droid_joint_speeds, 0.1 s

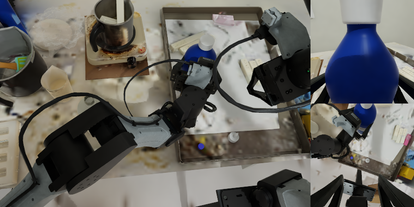R joints 16 65 85 -89 0 -4, 198 -264 331, 33 8 -94, 30 -95 2, 58. L joints -61 151 96 54 -39 0, 381 -221 145, 91 -41 -1, -41 -91 -1, 86. Camera 6 -3 702, 42 -12 -90, -15 -99 6

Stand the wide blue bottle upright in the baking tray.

[0.00, 0.00, 0.00, 0.00, 0.00, 0.00, 0.40, 0.04, -0.02, -0.03, 0.01, 0.05, 0.00, 0.19]
